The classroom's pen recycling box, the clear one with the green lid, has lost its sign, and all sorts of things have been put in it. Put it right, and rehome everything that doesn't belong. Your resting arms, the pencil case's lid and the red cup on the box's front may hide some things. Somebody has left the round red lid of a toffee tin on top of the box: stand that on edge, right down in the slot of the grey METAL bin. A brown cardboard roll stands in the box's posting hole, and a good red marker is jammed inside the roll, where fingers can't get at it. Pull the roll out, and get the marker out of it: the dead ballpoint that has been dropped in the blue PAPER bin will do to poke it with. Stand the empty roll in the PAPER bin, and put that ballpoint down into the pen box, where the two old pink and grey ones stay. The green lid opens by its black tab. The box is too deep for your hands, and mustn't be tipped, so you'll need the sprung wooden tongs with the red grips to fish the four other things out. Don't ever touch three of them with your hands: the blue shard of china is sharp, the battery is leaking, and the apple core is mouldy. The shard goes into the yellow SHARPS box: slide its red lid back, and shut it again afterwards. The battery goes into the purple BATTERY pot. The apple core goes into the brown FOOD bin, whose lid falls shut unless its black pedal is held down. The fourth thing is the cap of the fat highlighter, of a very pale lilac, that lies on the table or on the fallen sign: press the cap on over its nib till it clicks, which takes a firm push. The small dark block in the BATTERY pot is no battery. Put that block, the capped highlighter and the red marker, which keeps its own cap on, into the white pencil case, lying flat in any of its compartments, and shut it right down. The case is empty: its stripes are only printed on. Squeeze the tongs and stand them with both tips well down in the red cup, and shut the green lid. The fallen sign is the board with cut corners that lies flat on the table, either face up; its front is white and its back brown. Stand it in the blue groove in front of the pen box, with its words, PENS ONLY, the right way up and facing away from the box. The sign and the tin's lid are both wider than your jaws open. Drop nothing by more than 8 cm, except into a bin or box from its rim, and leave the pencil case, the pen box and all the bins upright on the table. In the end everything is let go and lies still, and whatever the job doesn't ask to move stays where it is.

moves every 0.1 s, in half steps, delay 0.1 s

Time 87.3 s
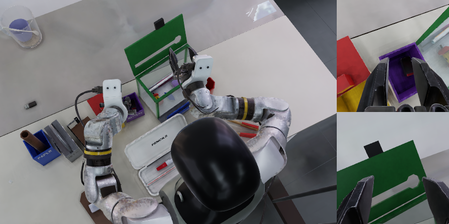C567 R506683380471503596590533527053e565689334 L465717359507570572599485505024e458695286

R522512490481534517500e458540485 L523510476501462491500
R517502507479534516500e450536487 L514506483500476496500
R517496522478534515500 L509500492500492500500
R514490540474532513500 L507500495e487498490
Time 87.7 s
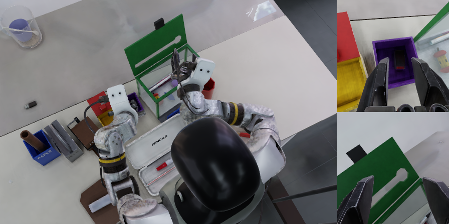C567 R509683379490513599588547503053e556695332 L467718356495569572595480525024e468702286

R507488548469528514500 L515502497e484498491
R509484544467526513500 L521502500
R513486538465526512500 L522502501
R518484524464524509500 L510502499
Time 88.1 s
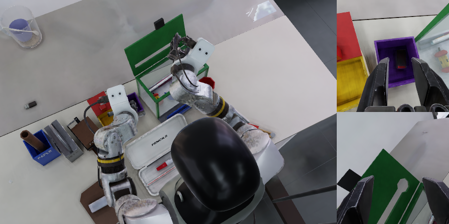C567 R509679386504531595579557479053e539697330 L468718356495570572595480525024e466702285

R521482515464522507500 L505502499
R528484500463520504500
R529482489463518504500
R530486476461516503500 Le486496492
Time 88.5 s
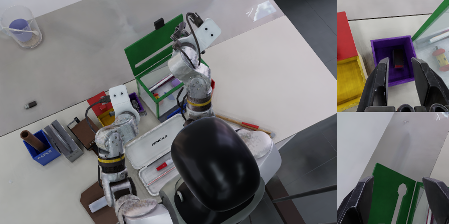C567 R513675388512552584568558455053e518688326 L469718356496569572595481524024e466701285

R532484468463516504500 Le486496492
R538492458463516504500
R542498451463518504500
R546506441463518504500
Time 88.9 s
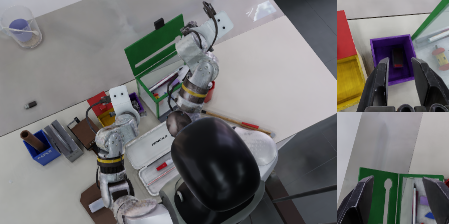C567 R519673382516573567557549434053e507671322 L469718356496569572595481524024e465701285

R548508438465520505500 L496500500
R549512436470518504500
R550514437474518501500
R540508451484514500500
